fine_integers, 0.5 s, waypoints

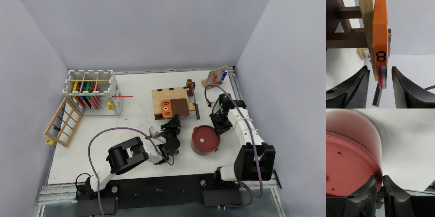R 231 -326 118, 10 3 -99, 22 -98 -1, 7. L 324 -108 131, 100 3 0, 1 -1 100, 32. Camera -99 -21 995, 49 -3 -87, -7 -100 -1
23089,-32638,11807,-31000,-3366,-1542,734,32358,-10845,13072,12072,12316,12428,3222

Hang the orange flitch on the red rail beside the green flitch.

22992,-32711,10870,-30948,-3380,-786,2776,33265,-10814,13535,12075,12351,12454,0
